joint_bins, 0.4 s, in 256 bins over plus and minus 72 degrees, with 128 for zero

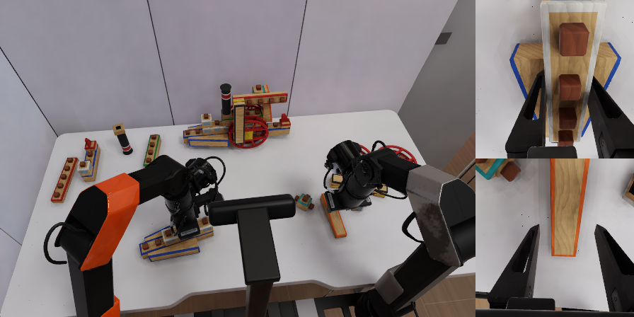R joints 15 89 -60 48 -1 11, 232 -271 59, 17 3 -99, 7 -100 -1, 47. L joints -44 107 -81 59 3 34, 221 129 49, 2 -1 -100, -97 -23 -1, 31. Camera -175 45 830, 62 -7 -78, -11 -99 0

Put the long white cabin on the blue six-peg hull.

128 128 128 128 128 128 125 128 126 123 131 127 128 137
